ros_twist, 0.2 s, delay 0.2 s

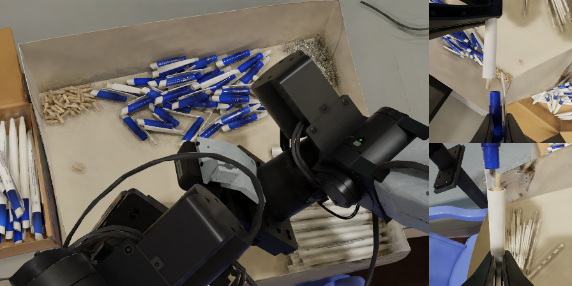R 241 -35 134, -22 83 -51, 92 0 -39, 8. L 257 26 203, 53 -2 -85, -56 74 -37, 11. Camera 122 -28 856, 29 -6 -96, -20 -98 0

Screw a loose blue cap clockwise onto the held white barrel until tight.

right_twist: {linear: {x: 0.000, y: 0.000, z: -0.002}, angular: {x: 0.00, y: 0.00, z: 0.00}}
right_gripper: {position: 0.000}
left_twist: {linear: {x: 0.000, y: 0.000, z: 0.000}, angular: {x: 0.00, y: 0.00, z: 0.00}}
left_gripper: {position: 0.000}
